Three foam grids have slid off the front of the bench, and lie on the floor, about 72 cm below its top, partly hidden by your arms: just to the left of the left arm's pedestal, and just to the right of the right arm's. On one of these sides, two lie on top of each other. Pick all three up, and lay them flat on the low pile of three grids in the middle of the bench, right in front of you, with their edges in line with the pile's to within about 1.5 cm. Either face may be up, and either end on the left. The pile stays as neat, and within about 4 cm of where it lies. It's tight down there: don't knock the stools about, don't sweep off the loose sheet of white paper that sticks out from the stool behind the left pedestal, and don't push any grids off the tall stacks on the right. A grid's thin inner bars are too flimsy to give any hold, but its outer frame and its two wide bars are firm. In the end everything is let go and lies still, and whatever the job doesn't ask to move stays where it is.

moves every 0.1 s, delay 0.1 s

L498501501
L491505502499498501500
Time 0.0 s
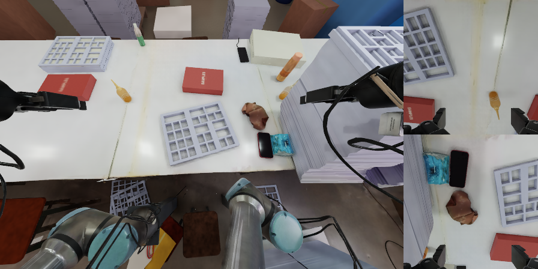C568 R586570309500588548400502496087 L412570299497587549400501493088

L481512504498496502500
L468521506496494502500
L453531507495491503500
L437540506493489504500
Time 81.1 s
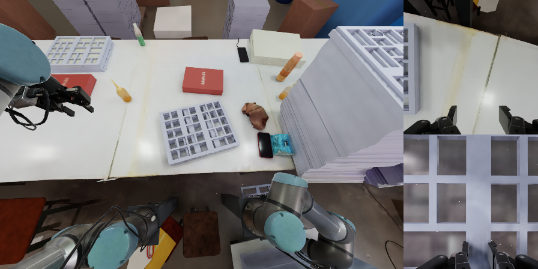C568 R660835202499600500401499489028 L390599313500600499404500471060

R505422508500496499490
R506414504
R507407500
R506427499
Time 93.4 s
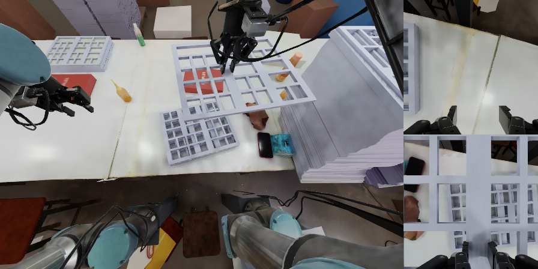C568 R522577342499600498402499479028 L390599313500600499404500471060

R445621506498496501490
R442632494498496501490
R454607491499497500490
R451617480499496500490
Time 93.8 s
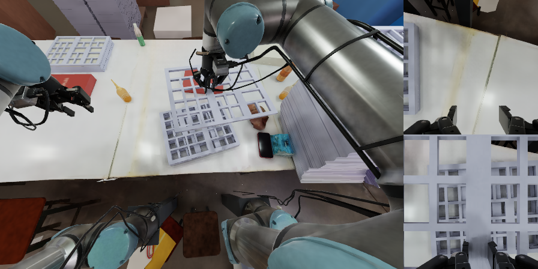C568 R508606345498600497403497476028 L390599313500600499404500471060

R453619469498496500490
R464593473499497500490
R465594466498497500490
R470587462499497500490
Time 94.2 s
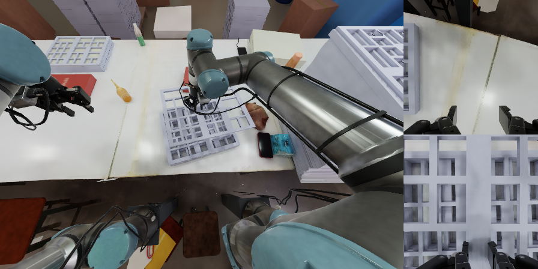C568 R497633340498600496404497473028 L390599313500600499404500471060

R474580461
R480564467
R487543476
R493525485
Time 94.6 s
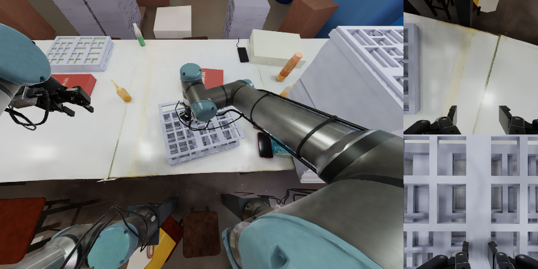C568 R491652331498600495404497471028 L390599313500600499404500471060

R496513492
R498506496
R499502499
hold
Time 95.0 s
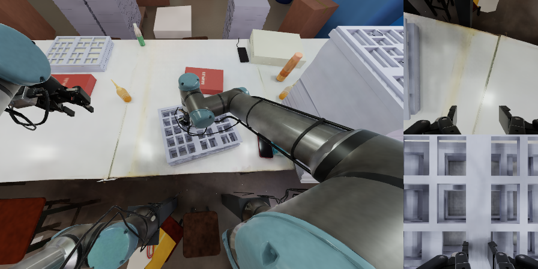C568 R490657328498600495404497471028 L390599313500600499404500471060

R501498502
R501498502
R501498502
R501498502
R501498501
hold
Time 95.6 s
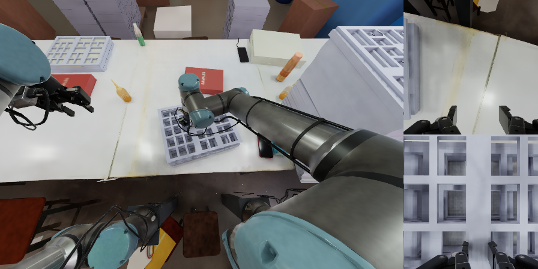C568 R490657328498600495404497471028 L390599313500600499404500471060

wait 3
R499503500
R499505499499499501490
R499506499
R499508498
R500510498
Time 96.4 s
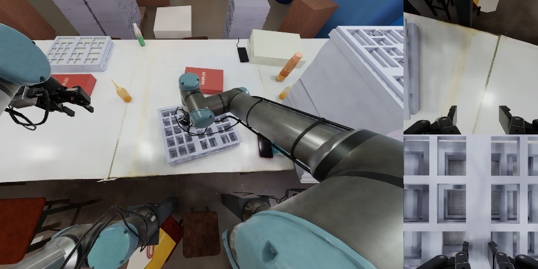C568 R489657328498600495405496471028 L390599313500600499404500471060

R500510498
R500510499
R500510499
R500510499
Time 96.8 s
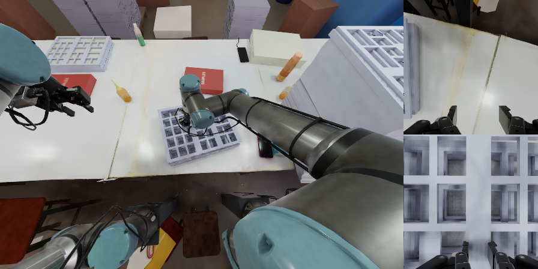C568 R489659328498600494405496470028 L390599313500600499404500471060

R500509499
R500508498
R500508498
R500507499
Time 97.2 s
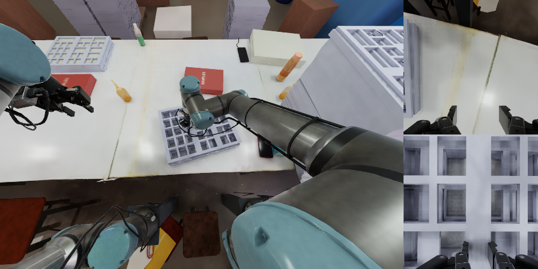C568 R489661328498600494405496470028 L390599313500600499404500471060

R500507499
R500507499
R500507499
R500507499
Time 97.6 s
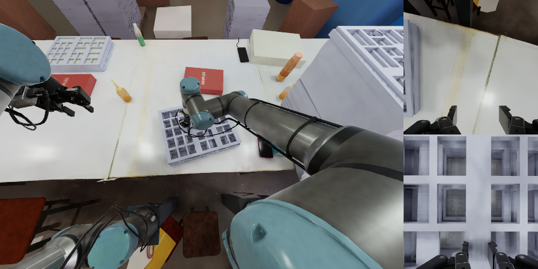C568 R489662328498600494405496470028 L390599313500600499404500471060

R500507498
R500507498
R500507498
R500507498
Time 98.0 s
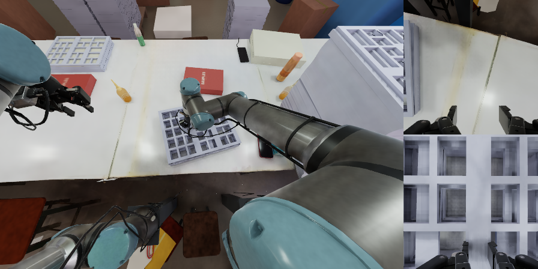C568 R489663328498600494405496470028 L390599313500600499404500471060

R499507499
R499506499
R499505499
R500504499
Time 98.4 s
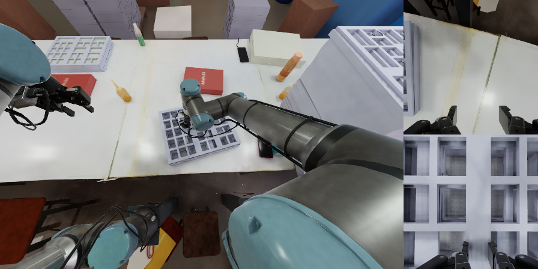C568 R489664328498600494405496470028 L390599313500600499404500471060

R500503498
R500503498
R500502499
hold
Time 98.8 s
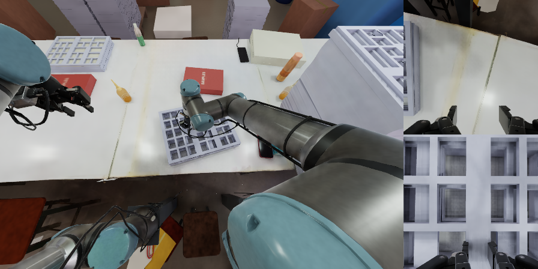C568 R489664328498600494405496470028 L390599313500600499404500471060

hold
hold
hold
R500499500500500499517
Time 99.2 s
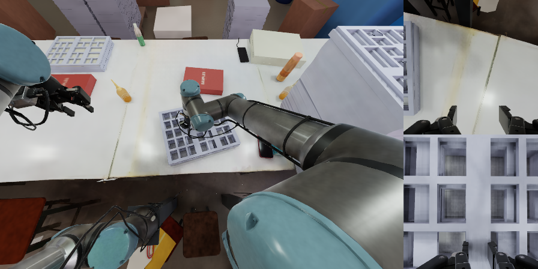C568 R489665328498600494405496470028 L390599313500600499404500471060

R500499500500500499517
R500499500500500499517
R500499501501500500517
R500500501501500500517
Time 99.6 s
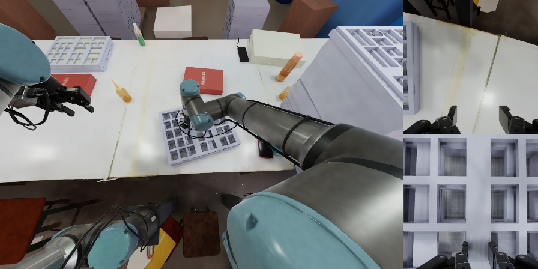C568 R489665327498600494405496470035 L390599313500600499404500471060

hold
hold
hold
hold
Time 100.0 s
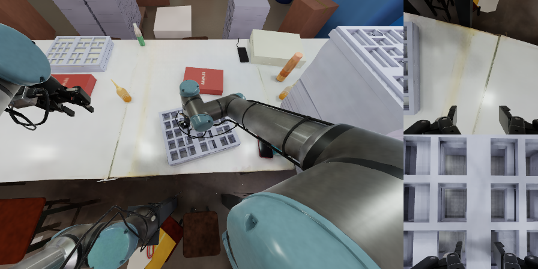C568 R489665328498600494405497470045 L390599313500600499404500471060

hold
hold
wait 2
R500493500500500500514
R501488500500500500514
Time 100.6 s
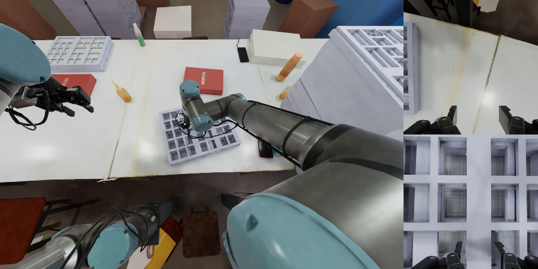C568 R489665328498600495405497470045 L390599313500600499404500471060

R507475499500500500514
R514463499500500500514
R528453497500500500506
R541446496
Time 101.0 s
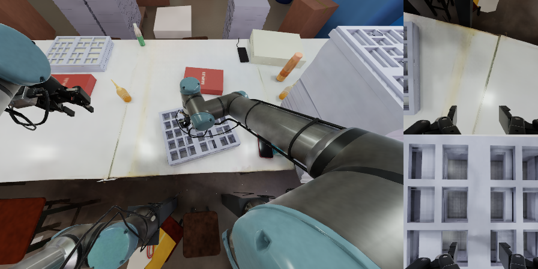C568 R491660327498600494405497470059 L390599313500600499404500471060

R554443494501500499500
R564443492
R570444491502500499500
R573444491
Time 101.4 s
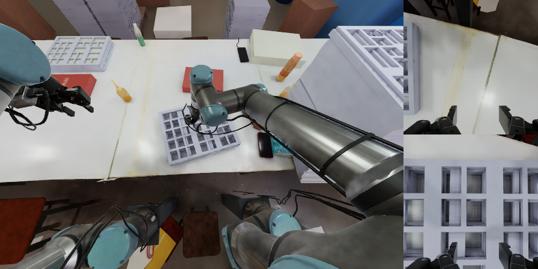C568 R502646326499600495405497470059 L390599313500600499404500471060

R556458493
R557458493502500499500
R558458493
R565453492
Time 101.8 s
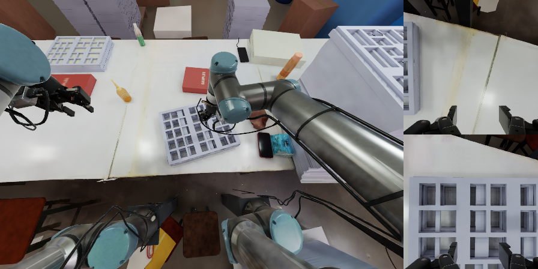C568 R517634324499600497405498470059 L390599313500600499404500471060

R570449491502500499500
R573447491
R574445491
R557458493
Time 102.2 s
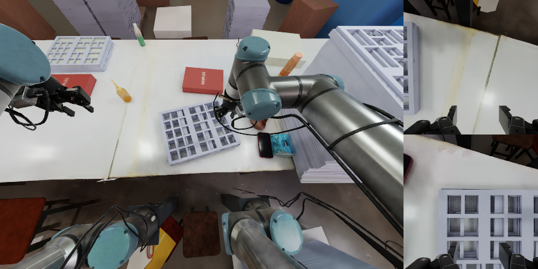C568 R534623322500600498405499470059 L390599313500600499404500471060

R552461493502500499500
R549463494
R542469495
R536473496
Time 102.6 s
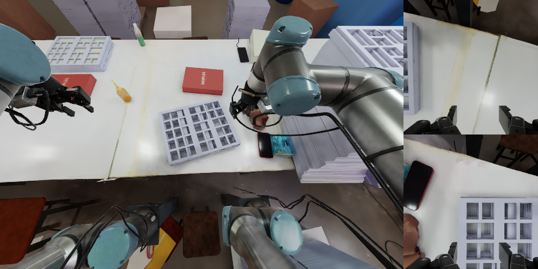C568 R547612321500600499405500470059 L390599313500600499404500471060

R524482497
R515489498
R508494499
R504497500
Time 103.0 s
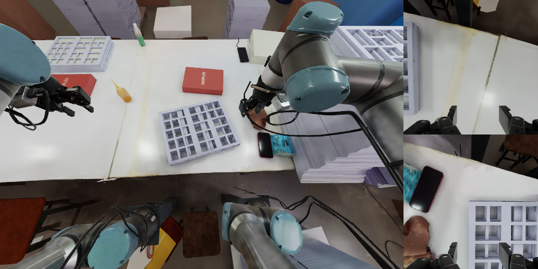C568 R554608320500600500405500470059 L390599313500600499404500471060

R503498500
R502499501
hold
hold
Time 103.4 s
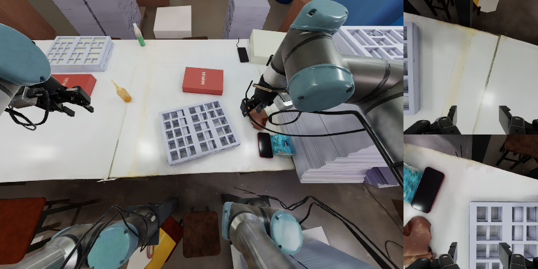C568 R555607320501600500405501470059 L390599313500600499404500471060

hold
hold
hold
hold
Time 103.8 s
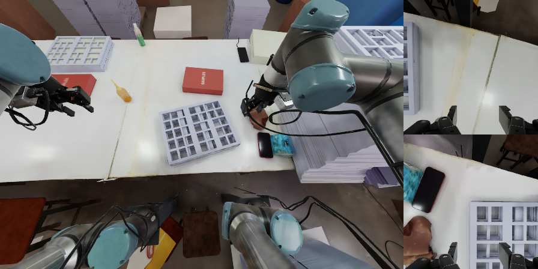C568 R555607320501600500405501470059 L390599313500600499404500471060

hold
hold
hold
hold
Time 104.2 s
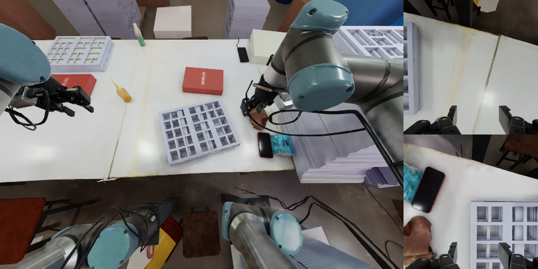C568 R555607320501600500405501470059 L390599313500600499404500471060

hold
hold
hold
hold
